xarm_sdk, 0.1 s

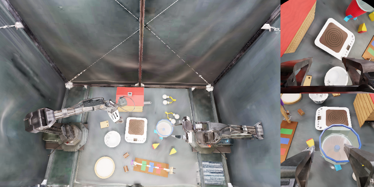R 9 -214 218, 2 83 -56, 100 -2 1, 51. L 102 125 180, -5 -43 -90, -86 -44 26, 69. Camera -226 7 1233, 43 -1 -90, 2 -100 2
right.set_servo_cartesian([9.2, -213.7, 217.6, 178.9, -55.8, 89.8])
right.set_gripper_position(634)
left.set_servo_cartesian([101.9, 125.2, 180.1, 164.0, -20.3, -57.1])
left.set_gripper_position(850)

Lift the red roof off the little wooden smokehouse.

right.set_servo_cartesian([-19.5, -238.6, 216.5, 178.2, -53.5, 97.8])
right.set_gripper_position(621)
left.set_servo_cartesian([144.1, 119.6, 198.2, 165.5, -24.1, -62.6])
